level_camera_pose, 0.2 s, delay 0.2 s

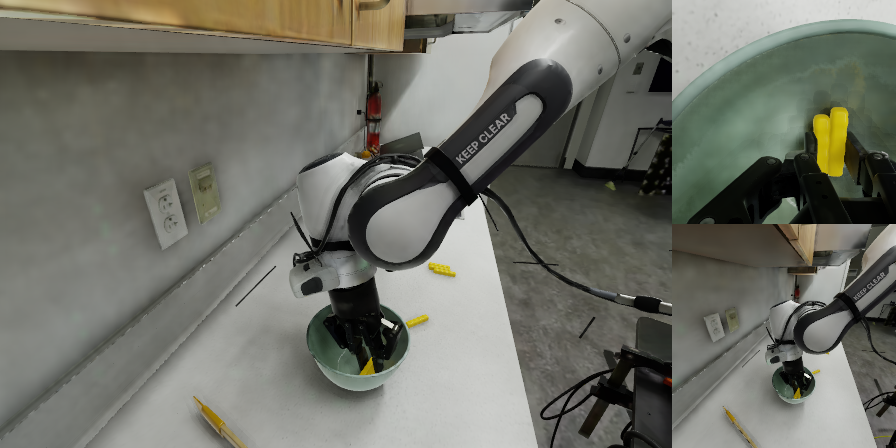R 55 455 382, 22 96 -15, 82 -27 -50, 21. Camera 484, 0 45 89, 100 1 0
R514614345522596485582473450021

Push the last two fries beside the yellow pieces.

R513593350505600496585493448000
